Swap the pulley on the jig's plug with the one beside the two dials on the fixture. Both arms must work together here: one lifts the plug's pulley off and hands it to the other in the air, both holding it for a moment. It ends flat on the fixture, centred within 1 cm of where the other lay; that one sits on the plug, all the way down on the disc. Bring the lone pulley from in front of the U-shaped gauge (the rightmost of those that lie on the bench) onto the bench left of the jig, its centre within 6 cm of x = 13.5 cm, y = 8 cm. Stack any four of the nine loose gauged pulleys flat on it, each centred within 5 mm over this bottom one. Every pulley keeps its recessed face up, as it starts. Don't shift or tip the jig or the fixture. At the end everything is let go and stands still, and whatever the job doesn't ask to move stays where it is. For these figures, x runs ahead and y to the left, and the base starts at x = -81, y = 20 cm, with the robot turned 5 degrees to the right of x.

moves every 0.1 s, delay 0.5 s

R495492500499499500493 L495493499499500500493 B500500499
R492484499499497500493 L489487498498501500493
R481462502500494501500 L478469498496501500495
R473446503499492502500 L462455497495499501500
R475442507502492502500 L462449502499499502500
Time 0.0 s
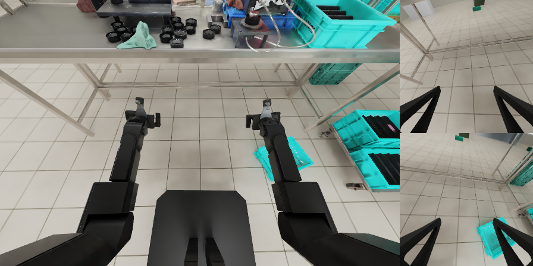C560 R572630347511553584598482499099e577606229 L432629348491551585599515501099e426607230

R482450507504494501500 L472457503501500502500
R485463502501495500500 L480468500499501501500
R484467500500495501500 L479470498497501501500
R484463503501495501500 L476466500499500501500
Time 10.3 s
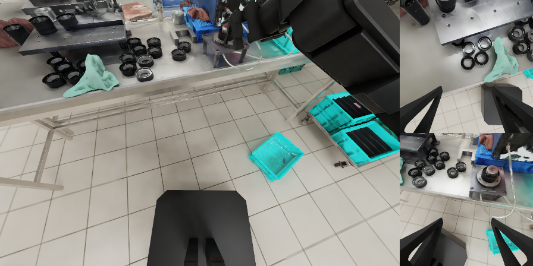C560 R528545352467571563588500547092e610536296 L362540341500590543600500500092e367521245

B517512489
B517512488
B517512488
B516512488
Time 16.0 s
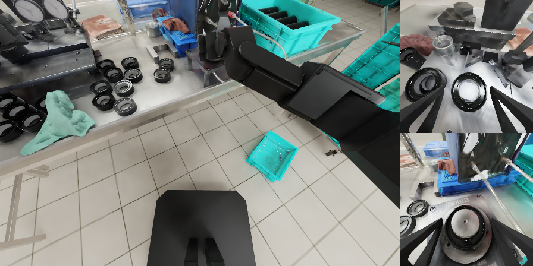C561 R515562372480551584597500523092e590550300 L351555356447561559575500566085e374533253

L503506501
L502506501
L502506500
L501504500
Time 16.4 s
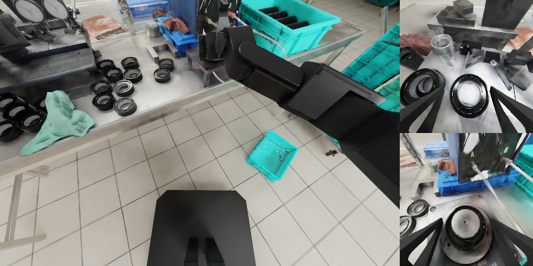C561 R515562372480551584597501523092e589550300 L350556357447561559575500567085e375533254

hold
hold
hold
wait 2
R500500500500500500463 L500499500501500500469
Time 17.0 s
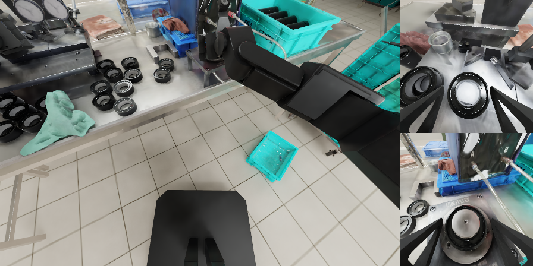C561 R515562372480551584597501523092e589550300 L351558357448562559575500566085e375534254

R500500500500500500463 L500499500501500500469
R500500500500500500477 L501500499500500500483
R500500500500500500489 L501500499500500500489
R501500500500500500489 L501500500500500500489
R501500500500500500489 L500500500500500500489
R501496500 L502497497
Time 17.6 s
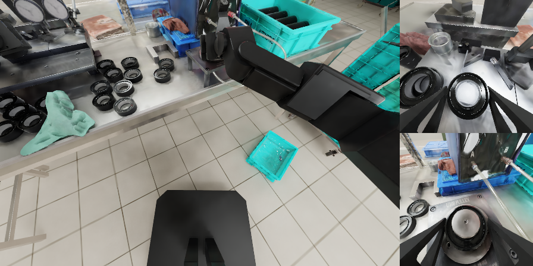C561 R515562372480551584597501523073e589550300 L351558357448562559575500566069e375534254

R501493500 L504494493
R500483500 L507486486
R500474500 L510478480
R500465501 L513469478501503502490
R501459502504500500490 L517465479502506502490
R502459498505498500490 L525470486502511502490
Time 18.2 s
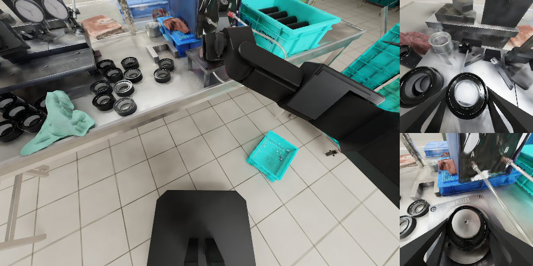C561 R515562372480551584597501523067e589550300 L351558356448562559575500567066e375534254

R503461494504497500490 L530475491502515502490
R509469481503492500490 L534479495502517501490
R519474474504488500490 L532480495502517502490
R521481480504492501490e532502485 L518483496502511502490
